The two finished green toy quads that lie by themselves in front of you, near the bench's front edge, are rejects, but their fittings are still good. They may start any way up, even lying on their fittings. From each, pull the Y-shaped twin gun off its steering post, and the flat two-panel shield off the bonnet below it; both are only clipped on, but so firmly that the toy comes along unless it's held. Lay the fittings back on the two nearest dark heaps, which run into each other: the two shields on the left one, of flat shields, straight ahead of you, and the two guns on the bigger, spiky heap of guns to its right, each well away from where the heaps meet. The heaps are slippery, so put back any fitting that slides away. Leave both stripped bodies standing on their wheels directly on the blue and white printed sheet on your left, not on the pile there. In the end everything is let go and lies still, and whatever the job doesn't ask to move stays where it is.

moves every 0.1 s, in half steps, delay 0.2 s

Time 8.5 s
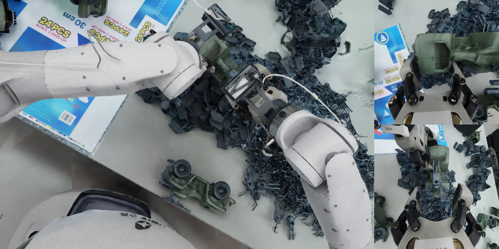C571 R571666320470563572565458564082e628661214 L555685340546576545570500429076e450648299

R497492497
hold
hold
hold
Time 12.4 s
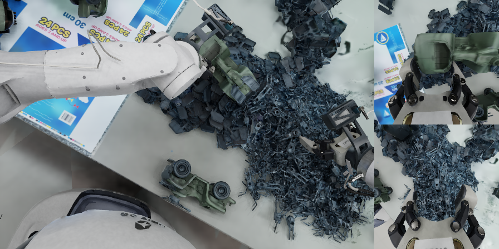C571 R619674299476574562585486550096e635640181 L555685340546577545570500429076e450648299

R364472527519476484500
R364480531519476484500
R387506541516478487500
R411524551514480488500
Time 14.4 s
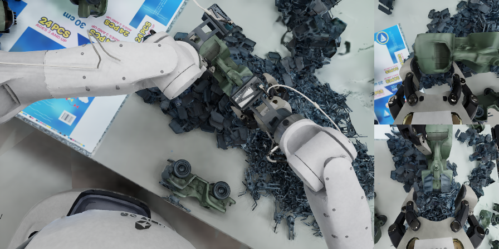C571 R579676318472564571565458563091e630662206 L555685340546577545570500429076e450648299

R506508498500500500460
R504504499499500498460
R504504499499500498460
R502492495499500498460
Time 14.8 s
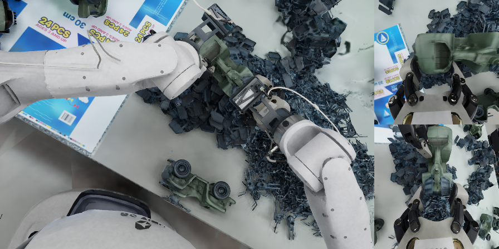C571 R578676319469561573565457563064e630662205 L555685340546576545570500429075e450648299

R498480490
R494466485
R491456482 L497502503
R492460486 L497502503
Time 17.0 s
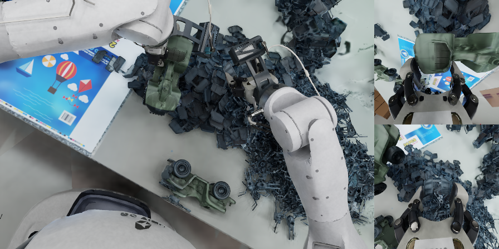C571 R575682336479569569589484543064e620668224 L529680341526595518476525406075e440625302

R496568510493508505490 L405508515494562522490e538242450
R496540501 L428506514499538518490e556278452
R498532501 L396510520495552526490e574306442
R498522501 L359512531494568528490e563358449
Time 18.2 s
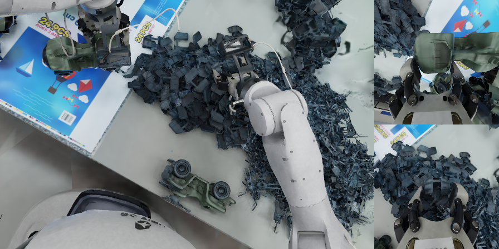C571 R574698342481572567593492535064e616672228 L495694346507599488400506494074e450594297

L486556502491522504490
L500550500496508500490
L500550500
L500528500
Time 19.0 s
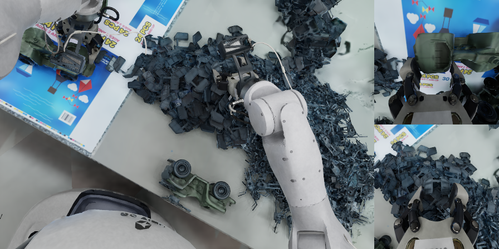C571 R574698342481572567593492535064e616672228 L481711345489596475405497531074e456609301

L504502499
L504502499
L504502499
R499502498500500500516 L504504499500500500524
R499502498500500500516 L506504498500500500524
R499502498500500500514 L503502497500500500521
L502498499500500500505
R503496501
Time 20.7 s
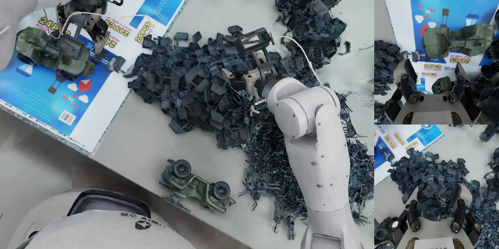C571 R577680336472570565590496544078e621665225 L485697347490597477409500541097e456601299

R563406432510482509500e547446429 L586484398503552486500
R553428444507484508500e537450438 L585492395502548488500
R542446459507484506500 L585496395503546490500
R522474480504490505500 L584498393503544490500
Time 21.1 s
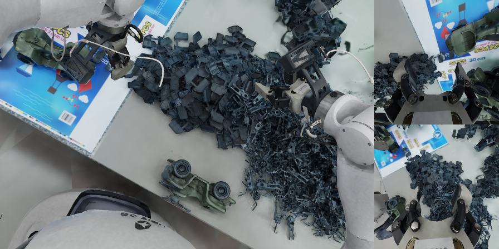C571 R587661322457565563582499557078e629658214 L501692330493598483430508571097e457588294

R514490497 L584500393503544492500
L582502394503544492500
Re506486493 L584502393503544492500
Re507482491 L583504395504544494500
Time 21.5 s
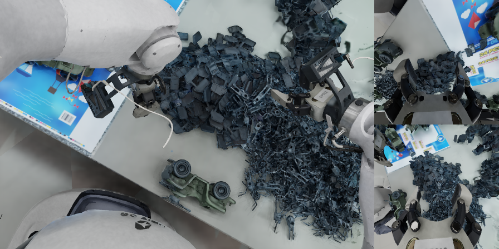C571 R591656318452562562579500561078e632654209 L518691310495599487455509589097e463583289

L583504395506544493500
L583504395506544493500
L583504395504544494500e559510476
L585504395506548493500e562516477
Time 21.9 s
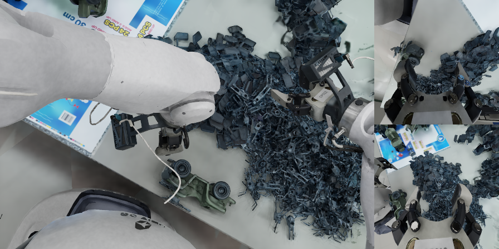C571 R591656318452562562579500561078e633652209 L532692292496600491480508598097e473581284

L587506394506550493500
L580506399506554493500
Re505486491 L575504407507556495500
Re505486491 L551500440507546495500e538526487
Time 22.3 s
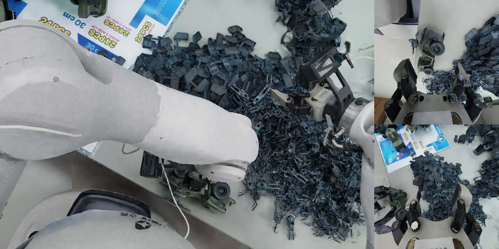C571 R591656318452562562579500562078e633652208 L551693269499600497518503598097e487583278

L530500467506534498500e516524507
L509502485500516500500
L503502490
hold
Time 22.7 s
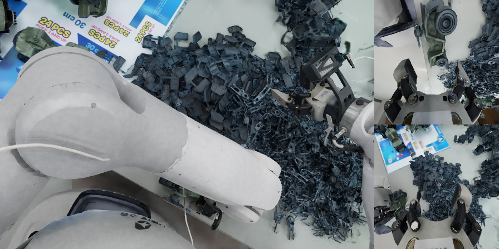C571 R591656318452562562579500561078e633650208 L559693259501600502544498590097e494587275

hold
hold
hold
hold
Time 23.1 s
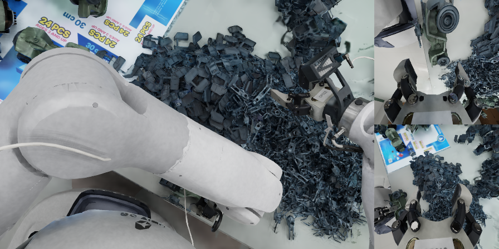C571 R591656318452562562579500562078e633650208 L559694258501600501546498589097e494588275

hold
L500532504496502500473
L499566509492504501473
L497582508494500502482
L499578503e515568526
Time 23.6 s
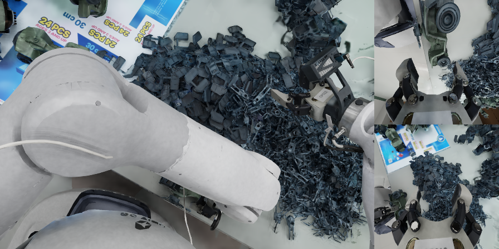C571 R591656318452562562579500562078e633650208 L560697258501600500548500588081e495590276

L500570500e510566526
L498564494
L499536498
L499514503
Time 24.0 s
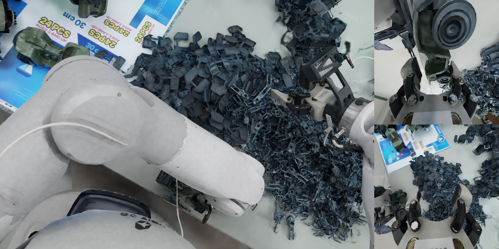C571 R591656318452562562579500562078e633650208 L560710259501600498548501588071e498601280

L501502504
hold
hold
hold
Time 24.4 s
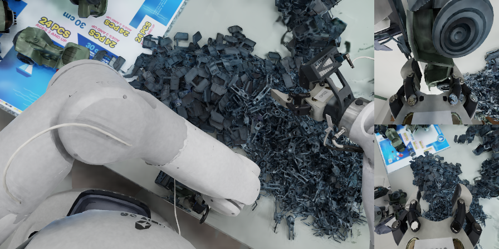C571 R591656318452562562579500562078e633650208 L559715259501600498547502588071e499604280

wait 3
R500500500500500500522 L500500500500500500460
R500500500500500500522 L500500500500500500460
R500500500500500500514 L500496500500500500460
L500498500500500500460
L500498500500500500460
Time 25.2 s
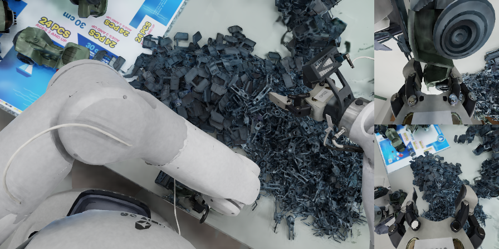C571 R591656318452562562579500562098e633650208 L560715259501600498547502588063e499603280

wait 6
L500466500
L500432500
L499418520500476489490
L495424536500450483490
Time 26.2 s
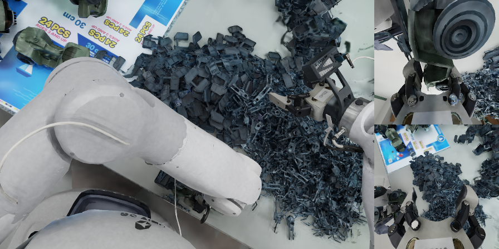C571 R591656318452562562579500562099e633650208 L559710259500600498547502588062e497601281

L483442569498436479490e410480556
L479458588495434476490e401496559
L472472606488432477490
L466478615487432477490
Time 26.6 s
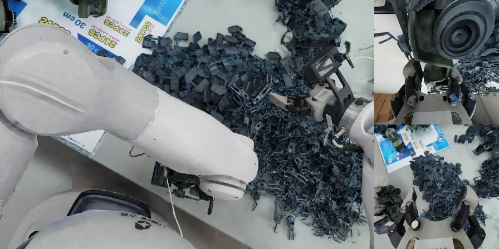C571 R591656318452562562579500562099e633650208 L558697269513599500513498599062e484594287

R484508502494512513500 L464484629485432478490
R467514505488524529500e501502487 L462488632482434477490
R429536507482530542500 L465490637480434476490
R401552512479534549500 L464490640478434477490
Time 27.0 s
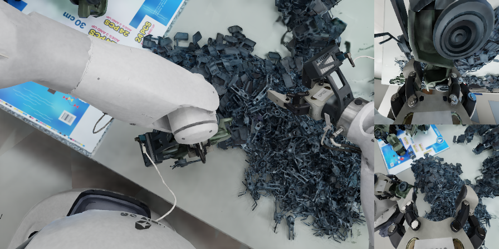C571 R591656319452561563581504558099e633650207 L553692289527596500472508596062e465596296

R375566511474534554500 L465490639473434476490
R369566512474532554500 L467488638471434477490
R376560509477528555500 L471488632471436475490
R388554506477526555500 L472490623468438474490
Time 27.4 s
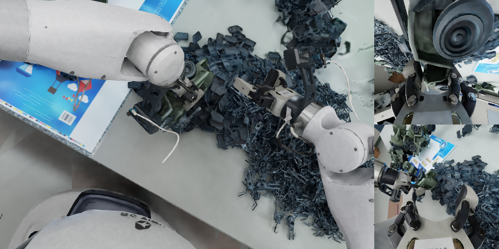C571 R575663322450552569586539533099e632655207 L546689316543590501436530571062e447603300

R425538502479520543500 L475494605466442475490
R454522499485514532500 L478494591467444477490
R484506502493508516500 L488498556473458481490
R491504499498502505500 L493500531480470487490
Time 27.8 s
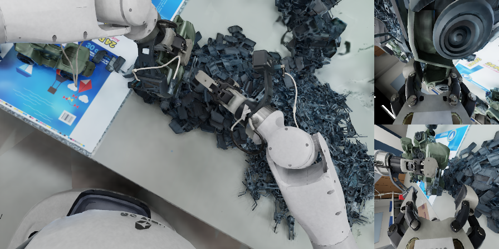C571 R554673324445545571570571509099e625668212 L541687340557582502421554528062e438612301

L497502510489486494490
L499500507
L500500504
hold
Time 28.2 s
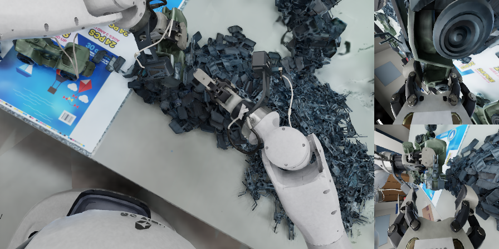C571 R553674324446543572565576504099e624670212 L539686347564577503423564502062e435617302

hold
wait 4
R484510513499502507500
R466518527500504515500
R463526532498502512500
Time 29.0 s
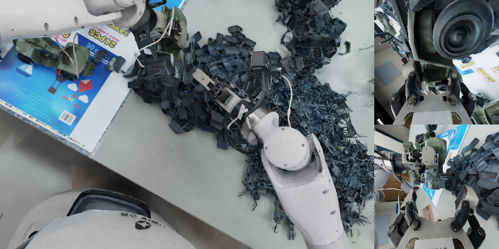C571 R552674325445542572564577504099e623671213 L539686348564577504423564501062e435618302

R471524531
R479518532
R479514532
R488510518
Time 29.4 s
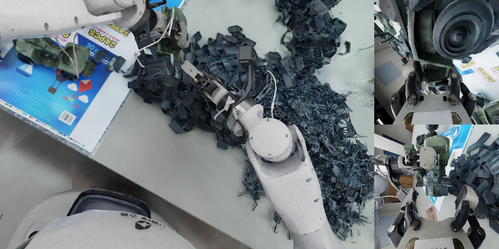C571 R545678331444539573559580503099e618676217 L539686348564577504423564502062e435618302

R497502508
R503500503
hold
hold
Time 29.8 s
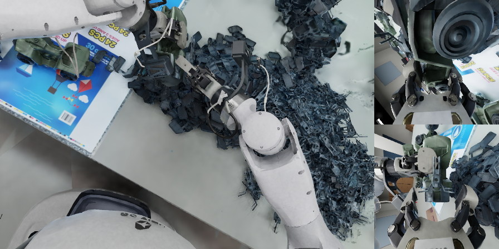C571 R543680333443539573559580503099e616677220 L539686348564577504423564502062e435618302

hold
R504500505502502499460
R505498507504502499460
R504500505502500499460
R503502503500500500460
R503502501499502498460
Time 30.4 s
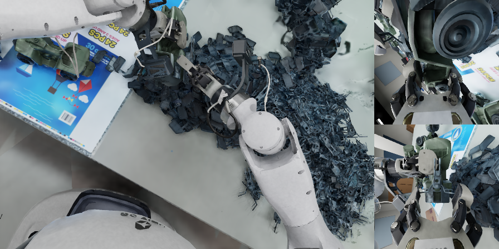C571 R543679334444538573560580503082e616677220 L539686348564577504423564502062e435618302

R503502501499502498460
R513494499
R523486497
R535476497
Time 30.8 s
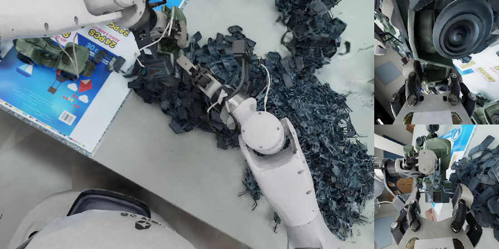C571 R543679334444539573560580504082e616676221 L539686348564577504423564502062e435618302

R542470498 L496502501
R535474497
R526478494
R513486495
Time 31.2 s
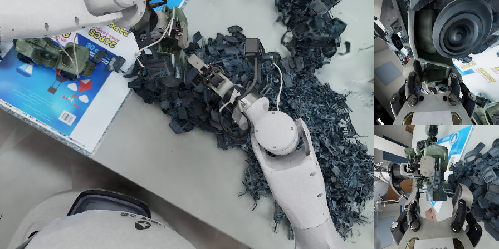C571 R549676334445539574560580503082e619674219 L540686347565576504424565502062e435618302

R503492497
R497496497
R497496497
hold
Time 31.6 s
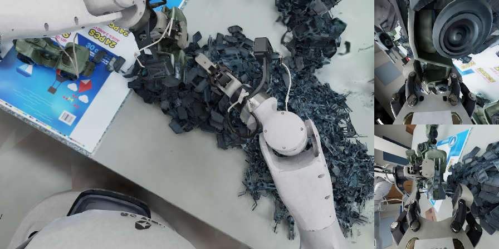C571 R553674333445539574560580503082e620673218 L539686347564576504423564502062e435618302

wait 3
R521488478500500494490
R545474456500500485490
R579462444503500475490
R597462441503500469490
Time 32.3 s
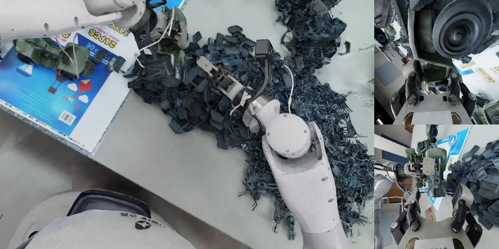C571 R553673331445540573561579503082e621672217 L539686347564577504423564502062e435618302

R612468446504500466490
R615472447503498469490
R620484450501500470490
R621490451501500470490
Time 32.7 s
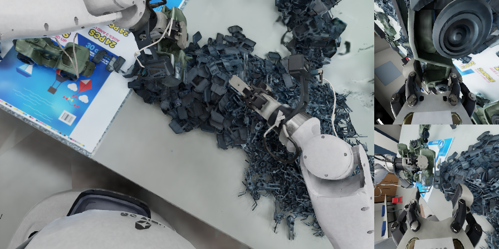C571 R574666318454550573577563505082e631658202 L539686347564577504423564502062e435618302

R621500451499498470490
R625506452496500469490
R625514452496500469490
R623518453497498471490
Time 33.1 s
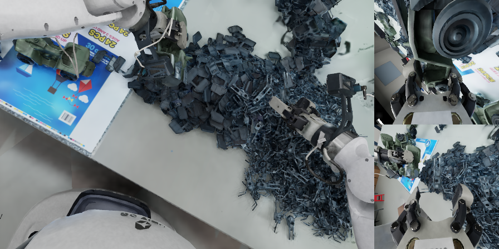C571 R597664308464559572589546507082e635645187 L539686347564577504423564502062e435618302

R625532452494498470490
R622540451492498469490
R614554452492496469490
R611564455492494469490
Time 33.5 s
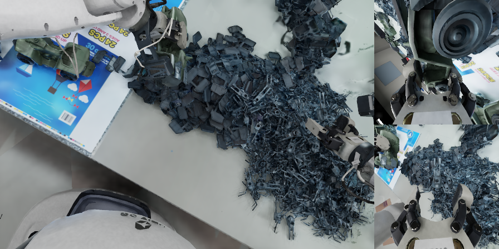C571 R621667299475567570596525510082e634633175 L539686347564577504423564502062e435618302

R581576465491496471490
R555580476492496475490
R521570487493496488490
R508558493
